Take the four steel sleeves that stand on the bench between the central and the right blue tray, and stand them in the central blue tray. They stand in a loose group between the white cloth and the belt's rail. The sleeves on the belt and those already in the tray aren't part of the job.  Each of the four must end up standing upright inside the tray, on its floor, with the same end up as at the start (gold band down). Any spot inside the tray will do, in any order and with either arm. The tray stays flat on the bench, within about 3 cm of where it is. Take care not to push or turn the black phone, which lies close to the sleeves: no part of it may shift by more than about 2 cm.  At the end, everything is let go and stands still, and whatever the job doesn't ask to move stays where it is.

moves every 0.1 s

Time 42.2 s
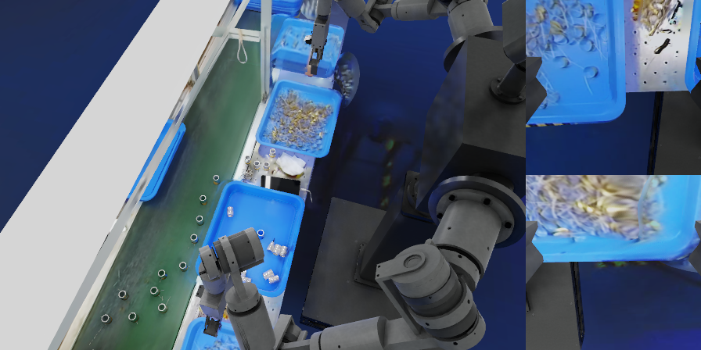C558 R546758531501600497531502595075e592723552 L471756307498600502528499596075e501725269

R493504493500500501469
R486509483500499501470 L498499501
R476514473501498502479 L498499501
R469518467501498504500e486503486
R465520462501498505505e485503484
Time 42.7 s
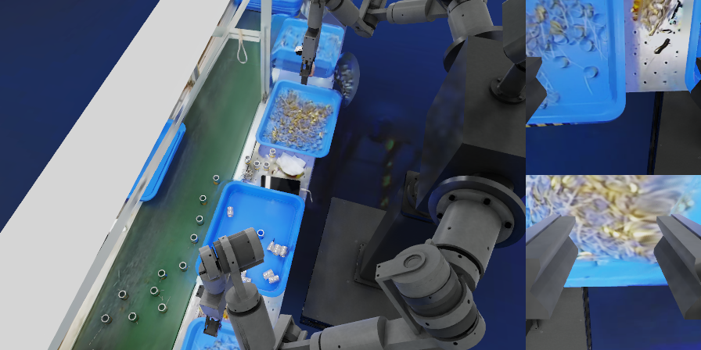C558 R536763522498600499531502595043e587724548 L471756307498600502528499596075e501725269

R462521460501497505500
R461521458501497506500
R462521458502497507500
R462522457502497507500
R462522458502497506500
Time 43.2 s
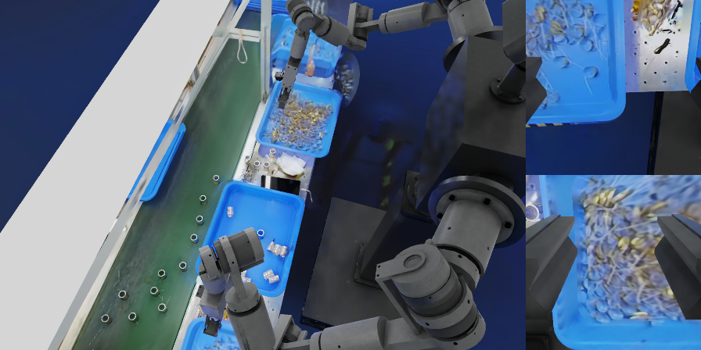C558 R512775500484599503527501596043e578728532 L471756307498600502528499596075e501725269

R462521458502497506500
R462521458502497507500
R462521458502497507500
R462521457501497506500
R466522461501498505500
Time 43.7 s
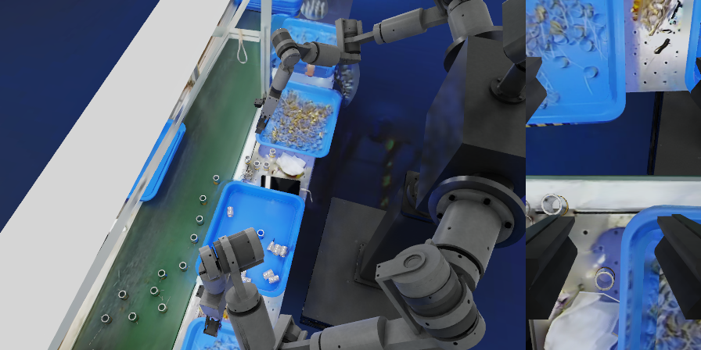C558 R490786480472596506524500597043e571730515 L471756307498600502528499596075e501725269

R470522465501498504500
R477521470501498503500
R482521475501498502500
R490520484500498501500
R496519490500499501500
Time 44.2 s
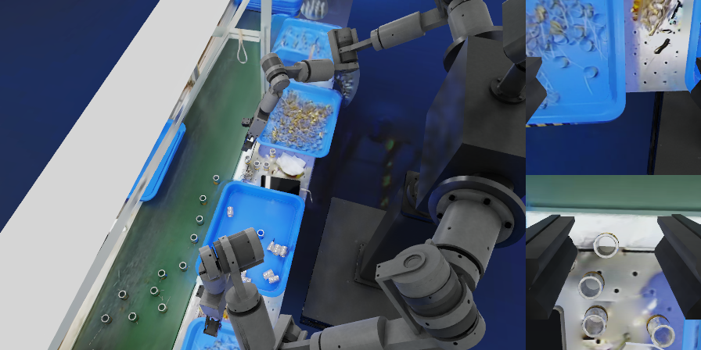C558 R479795469467594508522500598043e567729505 L471756307498600502528499596075e501725269

R500512493
R502505495
R502502496
R502502496
R502502496
R503502496
R503502497
R502502497
R502502496
R502502496
R503502496
R503502496
R502502497
R502502497
R503502496
R503502496
R502503496
R502502496
R503502497
R503502497
R502502496
R502502496
R502502496
R502502496
R503502497
R503516495
R503529492499498500500
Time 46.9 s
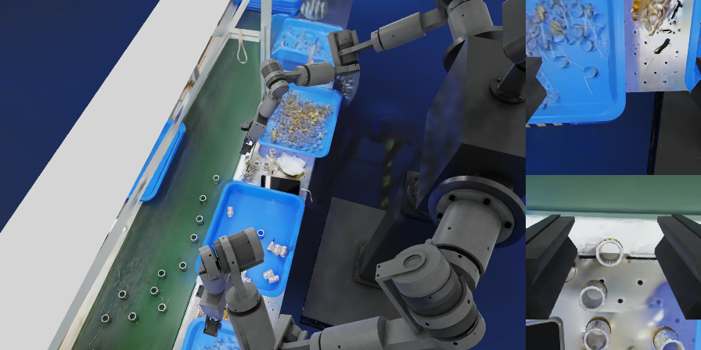C558 R478800468466594508522500598043e568730503 L471756307498600502528499596075e501725269

R504536491
R504539492
R504532494
R503524495
R503516497
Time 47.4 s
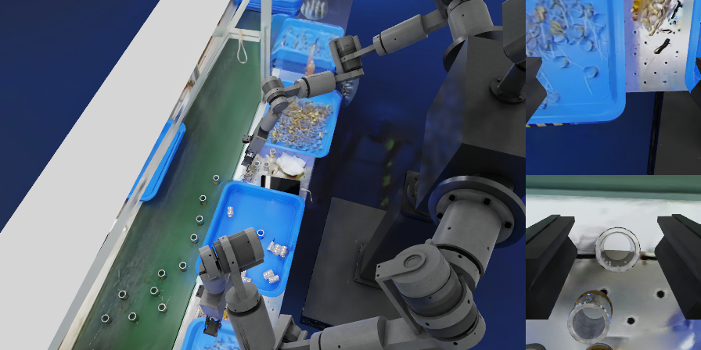C558 R478816467466594508521500598043e572733501 L471756307498600502528499596075e501725269

R503509496
R503506496499499499460
R503503496499499499460
R502502496499499500469
R502502496500499500480
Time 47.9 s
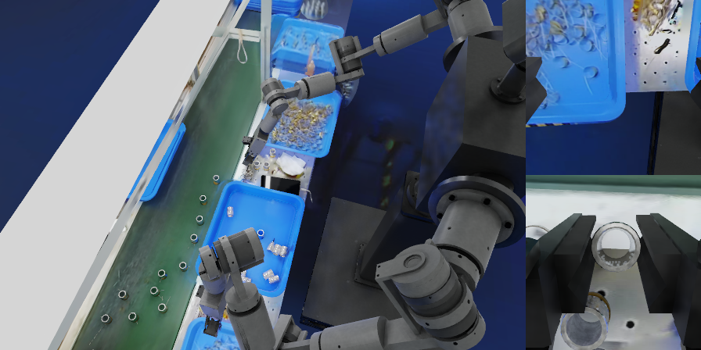C558 R479818467466594507521500598021e572733500 L471756307498600502528499596075e501725269

R503502496500499500480
R503502496499499500480
R502502496
R503502497
R503502496
R502502496
R502502496
R503502496
R503502496
R503502496
R503502496
R502502496
R503502496
R503502496
R502502496
R502502496
R503502497
R503502496
R503502496
R503502496
R502502496
R502502496
R503502496
R503491496
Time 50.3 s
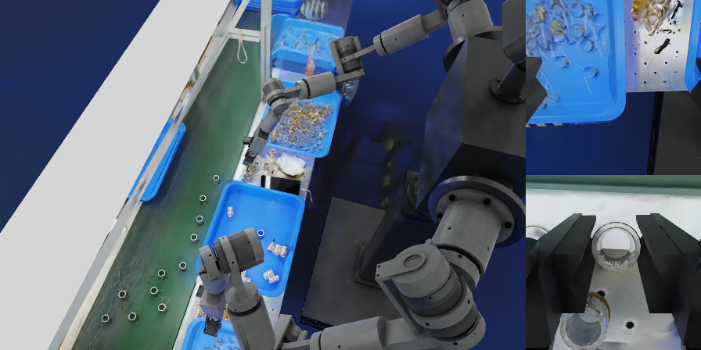C558 R479817467466594507521500598021e572734500 L471756307498600502528499596075e501725269

R503481496
R506471490
R509463484
R519474466
R528490451
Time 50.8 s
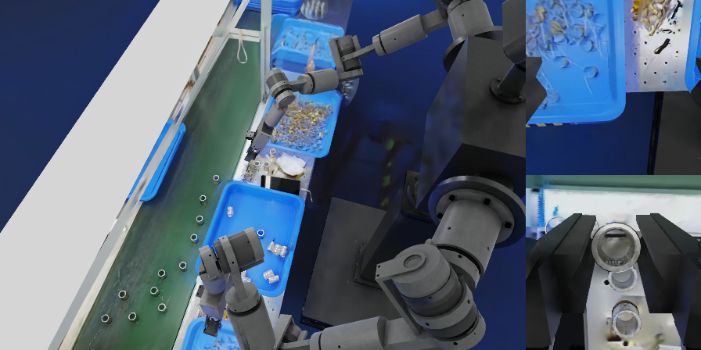C558 R483802457466594507521500598021e571733498 L471756307498600502528499596075e501725269

R533498444
R533501444
R533502445500499499490
R533502445
R533502444
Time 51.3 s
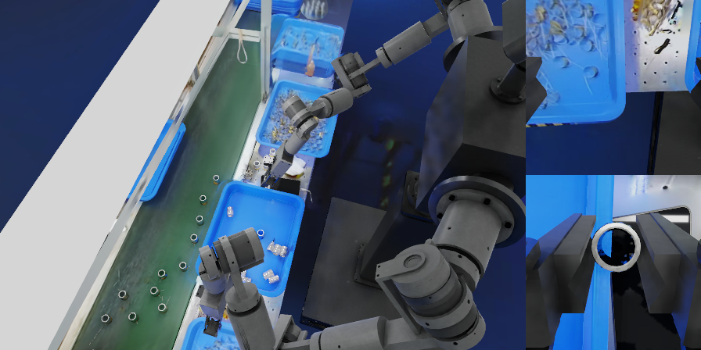C558 R498802432466594507521500598021e575735482 L471756307498600502528499596075e501725269

R533501443
R531503447e505495468
R530506451e504493471
R523517463
R516527475
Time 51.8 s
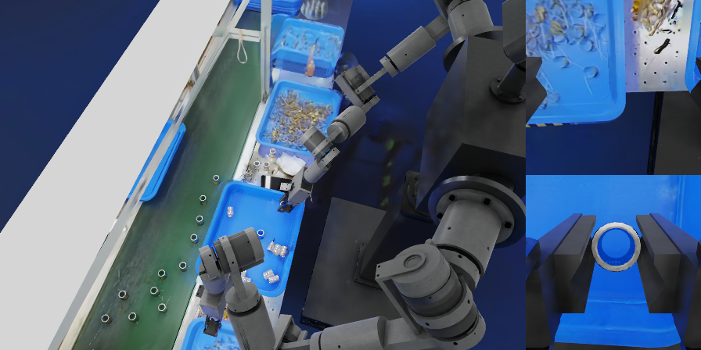C558 R512805409466594507521500598021e579733467 L471756307498600502528499596075e501725269

R509526485
R507525492
R504519496e497498500
R504513496e494497502
R504507496
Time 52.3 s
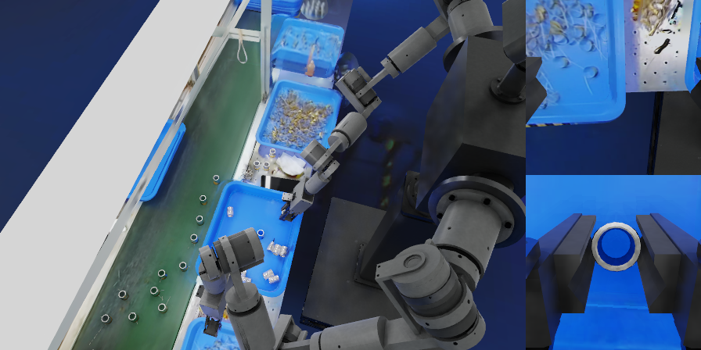C558 R514817406466594508521500598021e580734465 L471756307498600502528499596075e501725269

R504502496
R504501497
R504501497
R504501497
R503502496
R504502496
R504501496
R504501496
R504501497
R504501497
R504501496
R503501496
R503501496
R504501497
R504501497
R504501496
R504502496
R504502496
R504501496
R504501497
R504501497
R504501496
R504501496
R503501497
R503501497500500499520
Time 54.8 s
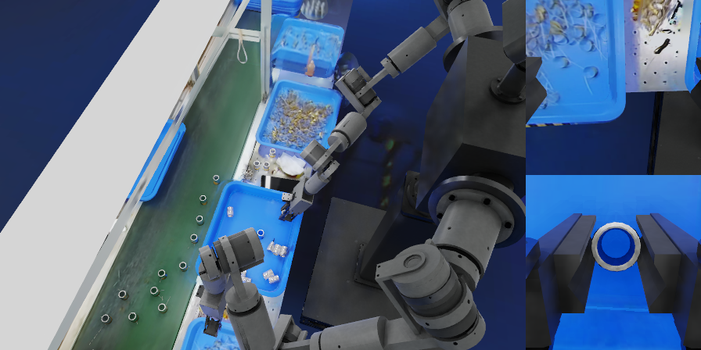C558 R513817406466594508521499598022e580734465 L471756307498600502528499596075e501725269

R504501496500500499520
R504500496499499499518
R504500496499499499506
R504493496
R504485497e492496504
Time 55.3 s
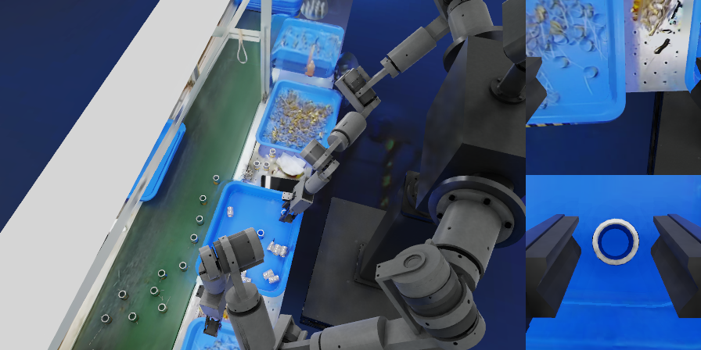C558 R514815406467594508521499598039e578733466 L471756307498600502528499596075e501725269

R500476504e487495512
R496470511500498500500
R488481528500495500505
R481493542499493499505
R477499551499493499500
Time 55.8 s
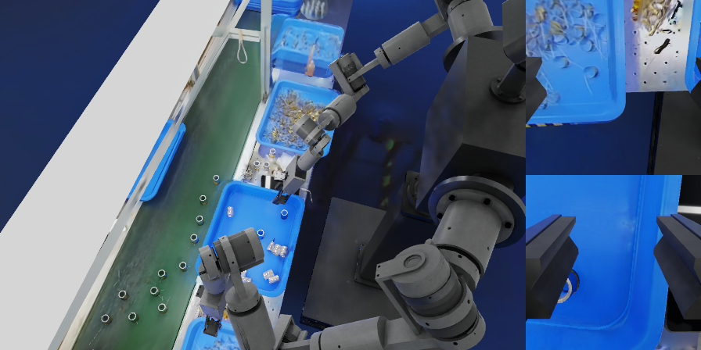C558 R506805421466594506514499599043e572732481 L471756307498600502528499596075e501725269

R478502551500493500500
R478502551500493500500
R479502548500492499500
R480502544500493499500
R483502540499494499500
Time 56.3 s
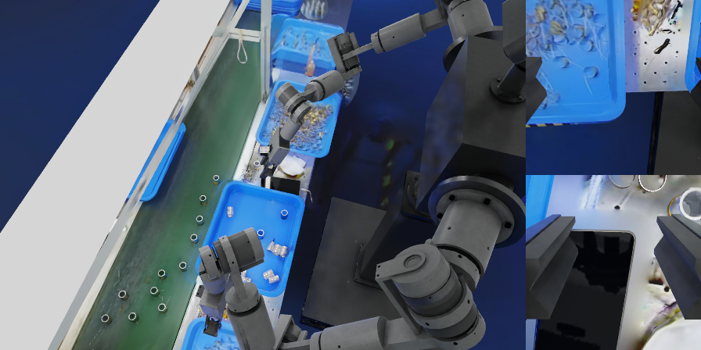C558 R495805446467594502502498600043e569732503 L471756307498600502528499596075e501725269

R486504533499495500500
R489506527499496500500e506501518
R493508518e506503509
R497511511
R500507503
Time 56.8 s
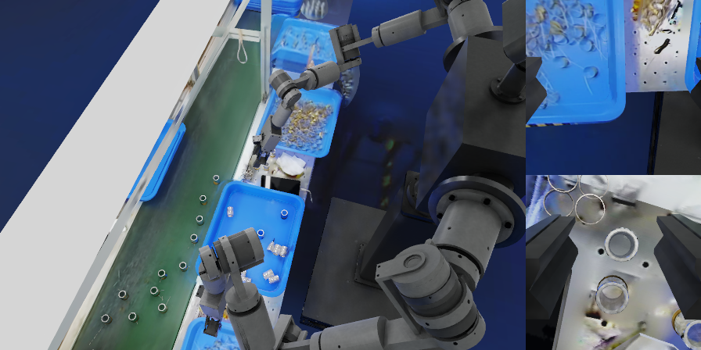C558 R488807460466594500496499600043e571731512 L471756307498600502528499596075e501725269

R502503498
R503502496
R503501496
R503502496
R503502496
R503502496
R503502497
R503502496
R503502496
R503502497
R503502496
R503501496
R502501498
R502501498
R502501497
R502501497
R502501498
R502501498
R502501497
R502501497
R502501498
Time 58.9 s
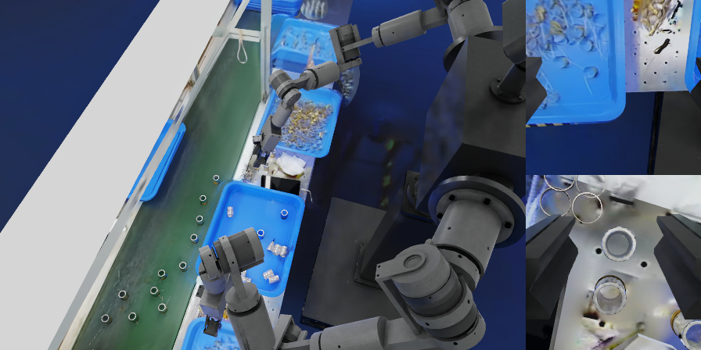C558 R488808460466594499496499600043e571731513 L471756307498600502528499596075e501725269

hold
hold
hold
R501512500500499500500
R500522501501498500500
R501523502
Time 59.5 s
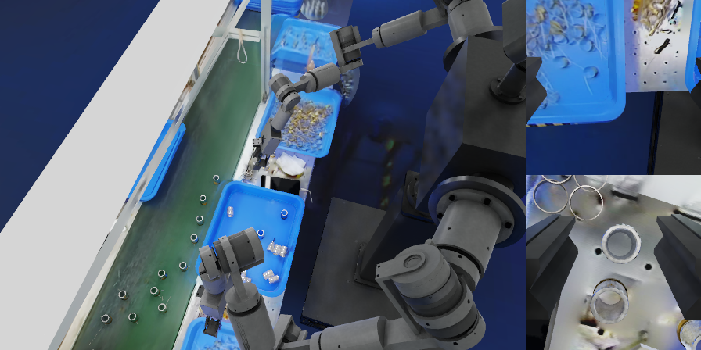C558 R488813459466594499494500600043e572732512 L471756307498600502528499596075e501725269

R501519500
R501513499
R500507499
R500504500500500500460
R500502500500500500460
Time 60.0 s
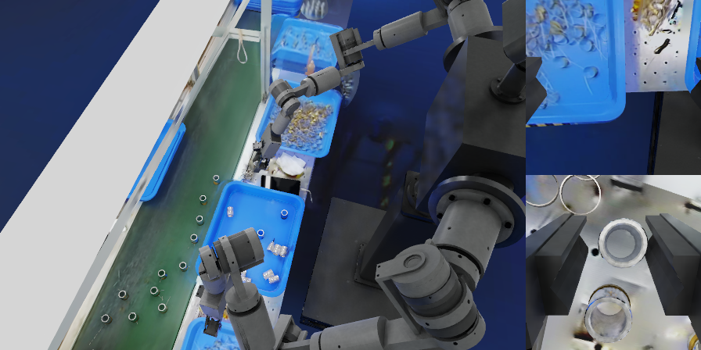C558 R488818459466594499494499600026e574734511 L471756307498600502528499596075e501725269

R500500500500500500470
R500500500500500500481
R500500500500500500481
R501500500500500500481
R501489500
R500478500
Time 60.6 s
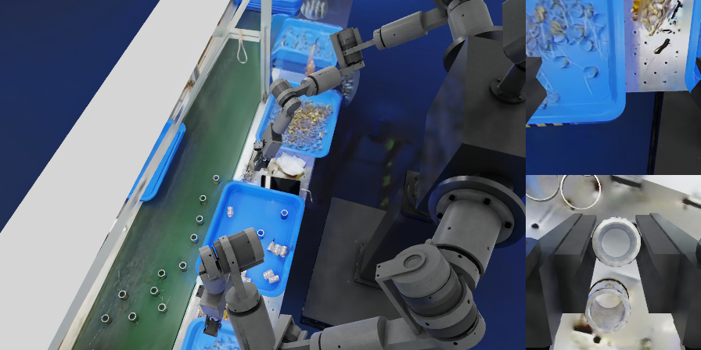C558 R489816460467594499494499600021e573733511 L471756307498600502528499596075e501725269

R501469491500499500490
R502460483500498501490
R505474463499496500490
R507490446499494500490
R508496439500493500490
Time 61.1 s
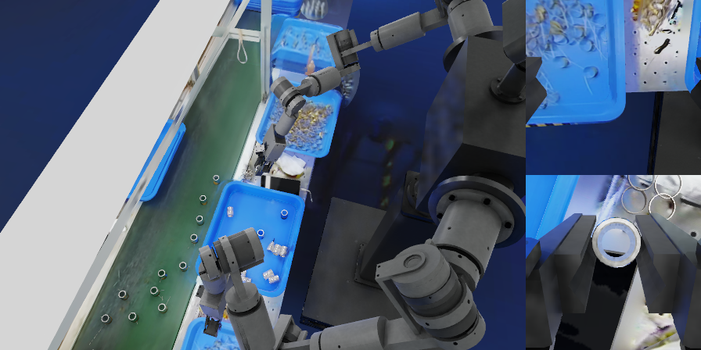C558 R491803441466594496487500599021e568730503 L471756307498600502528499596075e501725269

R510499438500493500490e498501454
R509501442500494501490e502501456
R508503445500494500490
R506515458499495500490
R505525469499496500490
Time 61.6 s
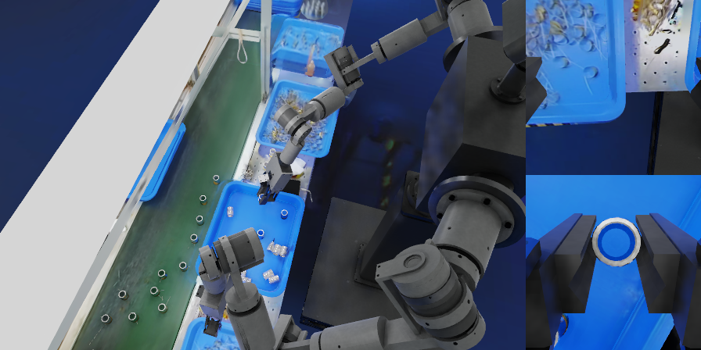C558 R494807415466594492477500597021e568729483 L471756307498600502528499596075e501725269

R503527485
R501525495
R501519498
R501513499
R500506499
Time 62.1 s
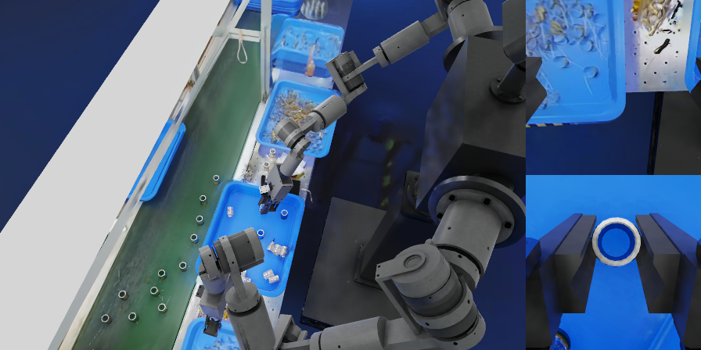C558 R495817412467594491476500597021e570731479 L471756307498600502528499596075e501725269

hold
hold
hold
R501500500500500500521
R501500500500500500521
R500499500500500500518
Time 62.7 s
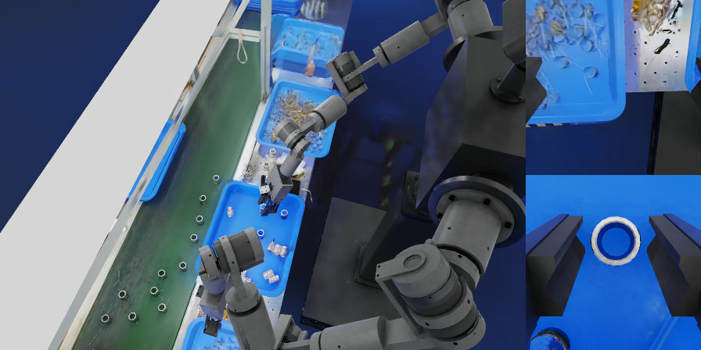C558 R495817412467594491476500597037e570731479 L471756307498600502528499596075e501725269

R500499500500500500505
R500492500
R500485500
R500475508500499500500
R500468515500498500500
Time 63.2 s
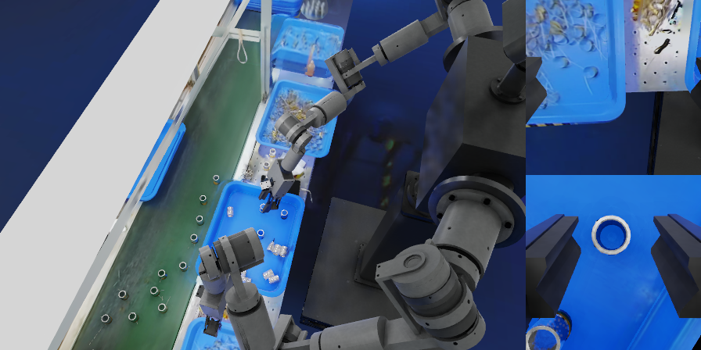C558 R496809414467594491474500597040e569731484 L471756307498600502528499596075e501725269

R501478533500494501505
R502491549500491501505
R503499557501490500500
R503501559501489499500
R502501552500490499500e514504547
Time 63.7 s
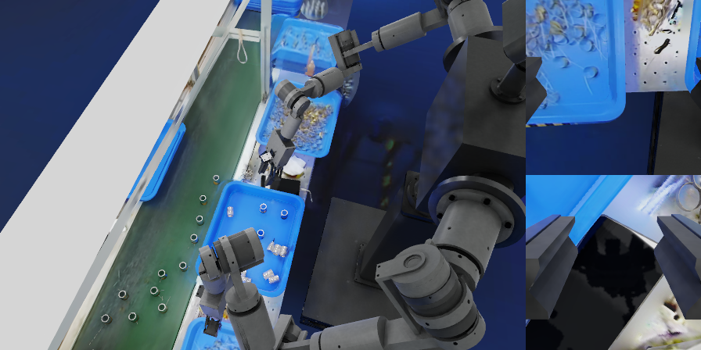C558 R496805440469594486456499590043e571732508 L471756307498600502528499596075e501725269

R501501549500491500500e515502541
R502503540500494500500
R502504533500496500500
R502506524500496500500
R501509516
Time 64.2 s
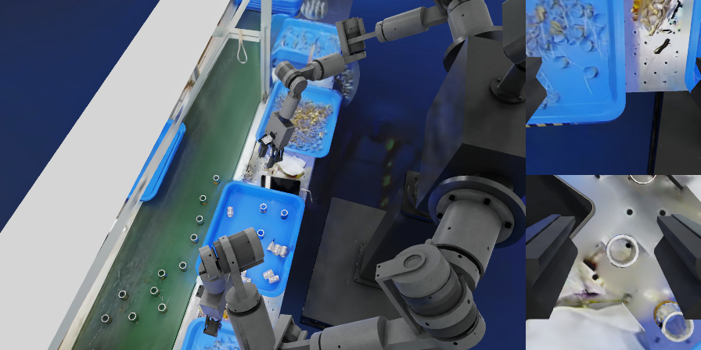C558 R497807457471594483446499584043e577733524 L471756307498600502528499596075e501725269

R500506508
R501502501
hold
hold
R500511501500499500500
R500521501
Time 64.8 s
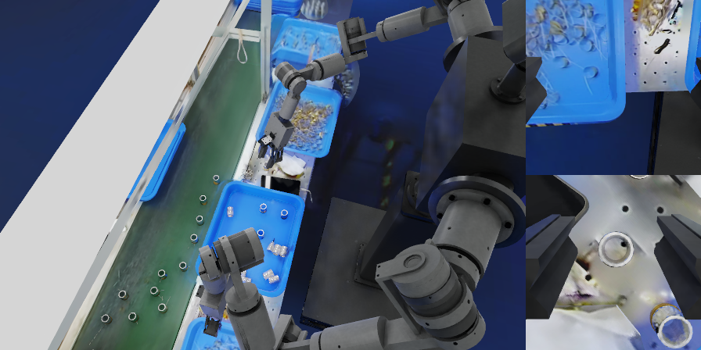C558 R497810458471594482446499584043e578733524 L471756307498600502528499596075e501725269

R501523501
R501519500
R501513499
R500507500
R500504500500500499460
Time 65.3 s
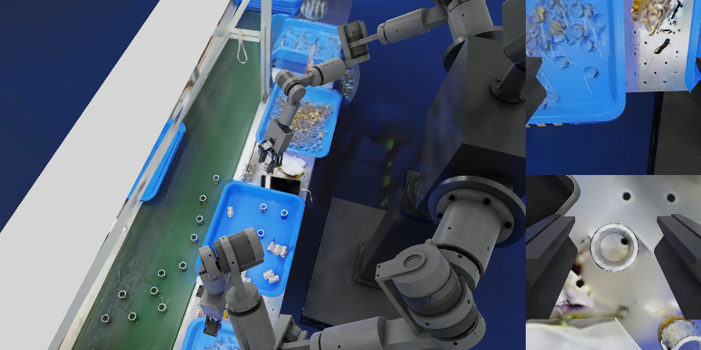C558 R497818458471594482446499584037e580735523 L471756307498600502528499596075e501725269

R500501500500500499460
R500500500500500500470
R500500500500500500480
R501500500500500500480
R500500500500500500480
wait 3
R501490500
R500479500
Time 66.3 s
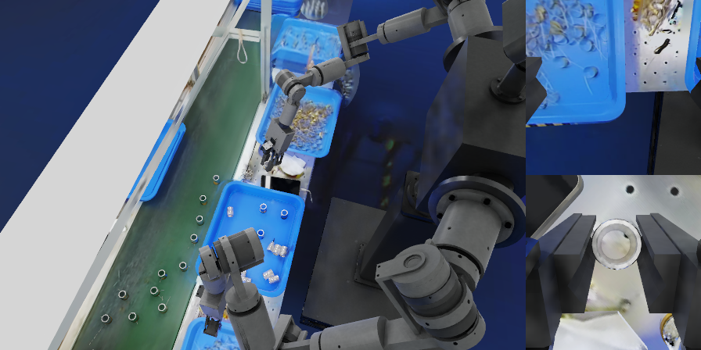C558 R498816458472594482445499584021e579734522 L471756307498600502528499596075e501725269

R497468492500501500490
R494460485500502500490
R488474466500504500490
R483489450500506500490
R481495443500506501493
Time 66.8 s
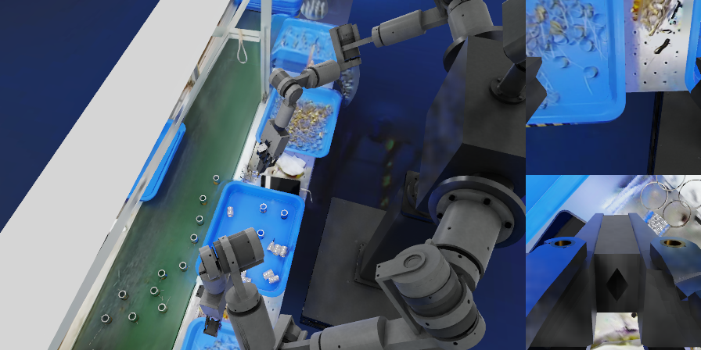C558 R493803445471594483451500587000e571731513 L471756307498600502528499596075e501725269

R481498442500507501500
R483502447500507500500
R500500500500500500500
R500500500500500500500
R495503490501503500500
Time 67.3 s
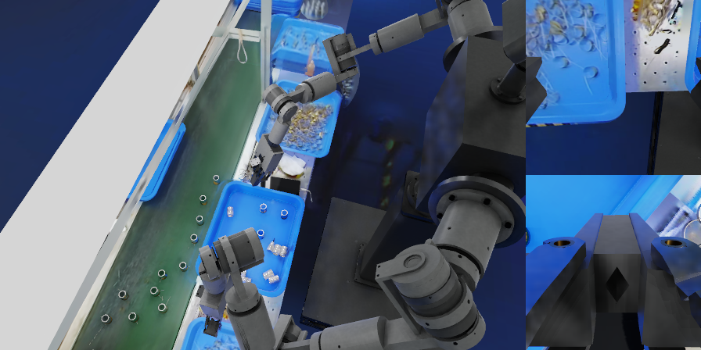C558 R487804429469594487459499591000e565728497 L471756307498600502528499596075e501725269

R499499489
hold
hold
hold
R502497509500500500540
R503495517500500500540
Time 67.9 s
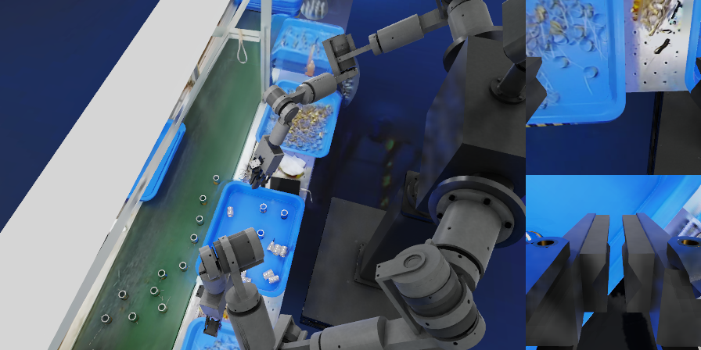C558 R487803430468594487459499591017e565728497 L471756307498600502528499596075e501725269

R504493526500500499540
R505491531499500499540
R504491530500500500534e510506522
R504492526500500500523e510506517
R503494520500501500509
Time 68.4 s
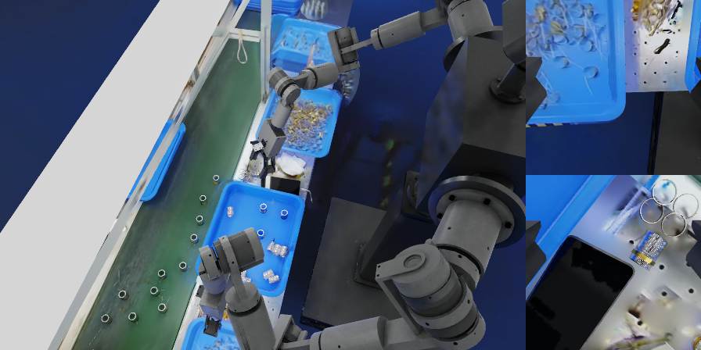C558 R489798444469594486459500591073e568730507 L471756307498600502528499596075e501725269

R502495516
R501497508
R500499502
hold
hold
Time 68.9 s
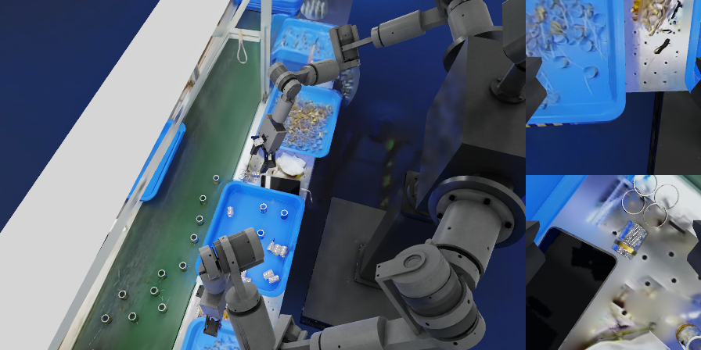C558 R490797447469594487459499591074e569730509 L471756307498600502528499596075e501725269

R498506502497509494466
R495513505494518488466
R493514506493525484475
R494515507494528482495
R495513505496523485505
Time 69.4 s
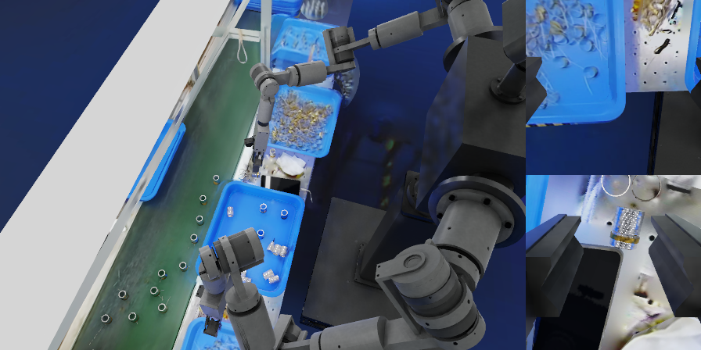C558 R488805451488598486499514599038e563725502 L471756307498600502528499596075e501725269

R495510503498517489500
R496505501499509494500
hold
Re503503497
Re503503497
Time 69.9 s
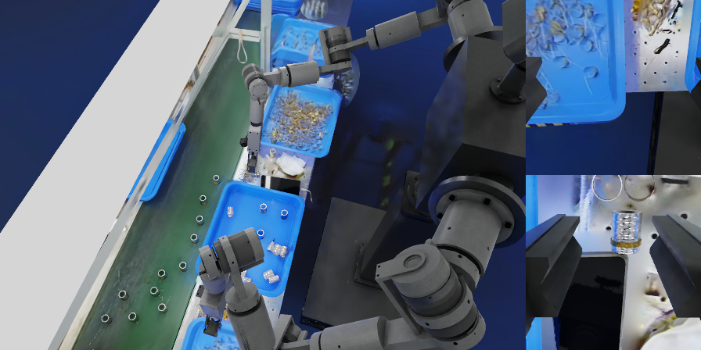C558 R486806451493599485512516598038e559721496 L471756307498600502528499596075e501725269

hold
hold
hold
R501509502
R501518503500501500500
R501521501
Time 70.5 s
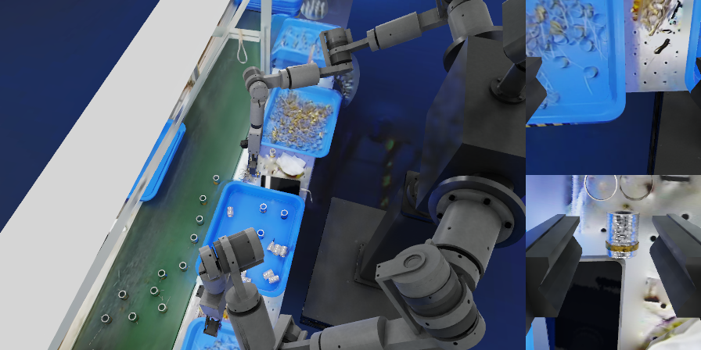C558 R486810451494599485513516598038e560722496 L471756307498600502528499596075e501725269

R500520500500501500500
R500515499
R500512499
R499508499
R499505499
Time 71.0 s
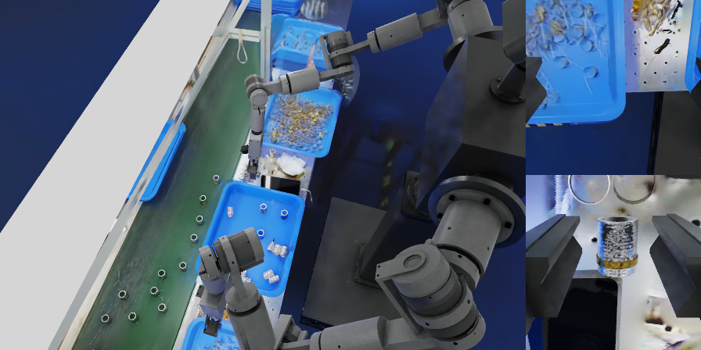C558 R487818451494599485514516598038e561723494 L471756307498600502528499596075e501725269

R500504500e503503495
R500503500e504503495
R500503499
R500503500
R500502500500500500462
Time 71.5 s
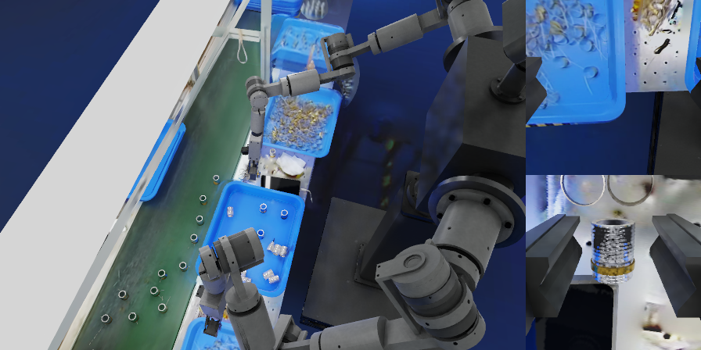C558 R487819451494599485514515598032e561724492 L471756307498600502528499596075e501725269

R499501500500500500462
R500500499500500500475
R500500499500500501479
R500500500500500501479
R500500500500500500479
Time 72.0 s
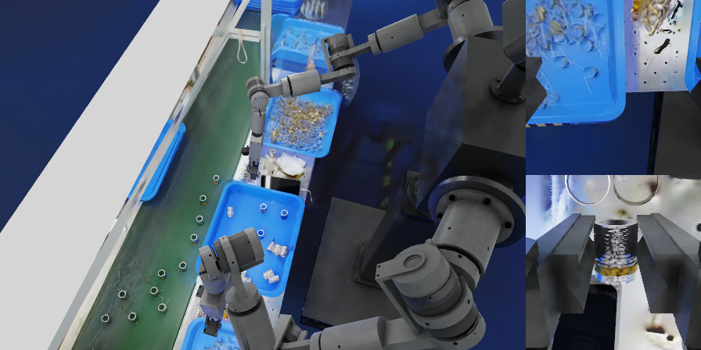C558 R486819451493599485513516598022e562724492 L471756307498600502528499596075e501725269

hold
hold
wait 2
R500489501
R500477501
R499464495499499504490
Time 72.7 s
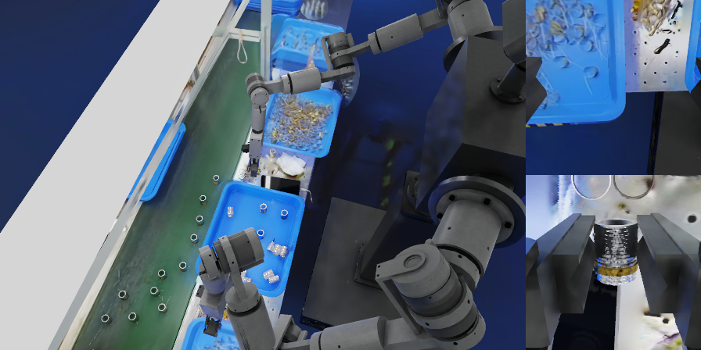C558 R487815451493599485513515598022e562724493 L471756307498600502528499596075e501725269

R497454489499497508490
R490466468497492523490
R486485451495489536490
R487493444497488541490
R490502447500489542490
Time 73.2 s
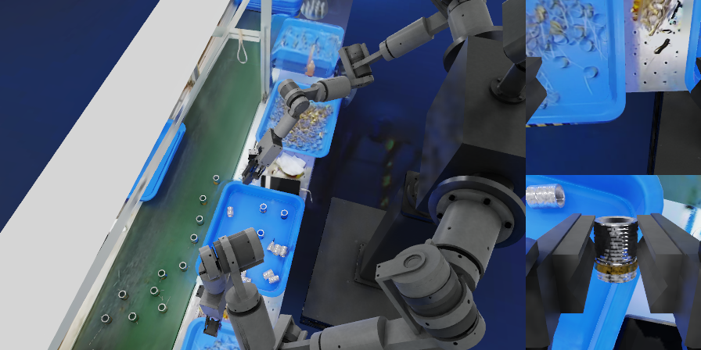C558 R478800430443579476486520597022e584741498 L471756307498600502528499596075e501725269

R490501444503490542490
R488498443504492541490
R493514456505495531490
R495522463504496522490
R500530480503498510490
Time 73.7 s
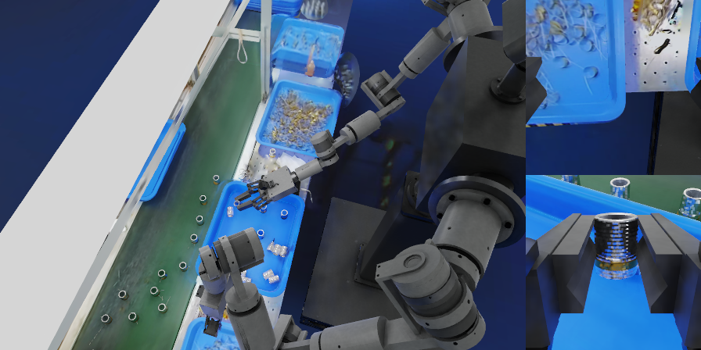C558 R473806409412538473471501596022e607750479 L471756307498600502528499596075e501725269

R503534489502498503490e505491460
R505526491
R501513497503498501490
R499504500
hold
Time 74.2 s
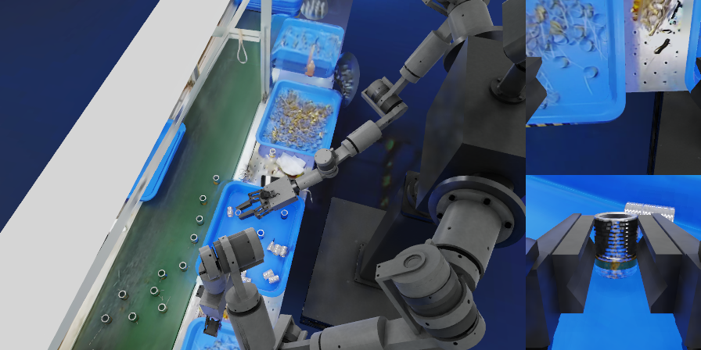C558 R474815406412537471469501595022e606747471 L471756307498600502528499596075e501725269

hold
hold
R499500500
R499502500
R500502500
hold
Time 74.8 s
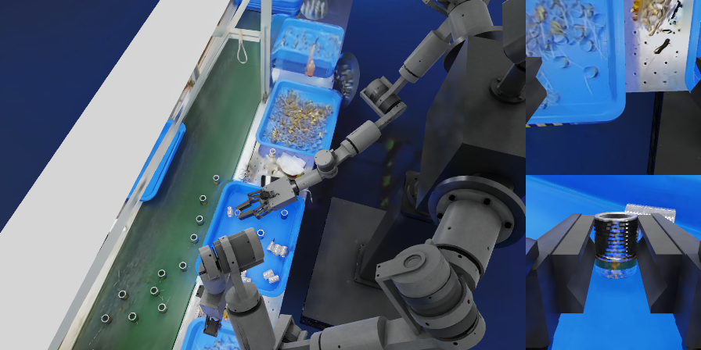C558 R474815406412537471469500595022e605747471 L471756307498600502528499596075e501725269

hold
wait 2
R500500500500500500519
R500499500500500500519
R500499500500500500518
R500499499500500500506
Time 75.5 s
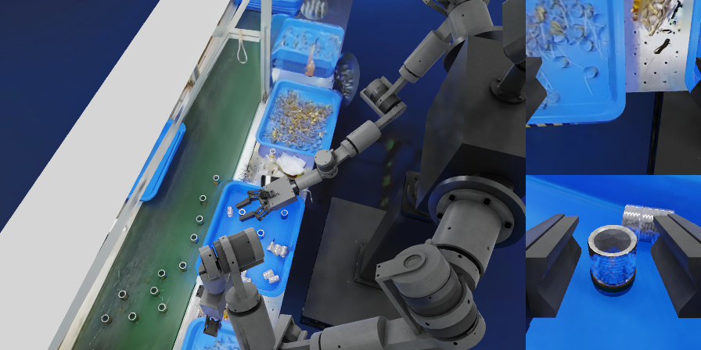C558 R474815406412537471469500595039e605747471 L471756307498600502528499596075e501725269

R500491499
R500483500e509504506
R503471505500499497500e498509540
R505463511502498495500
R516468528508492490505e472502589
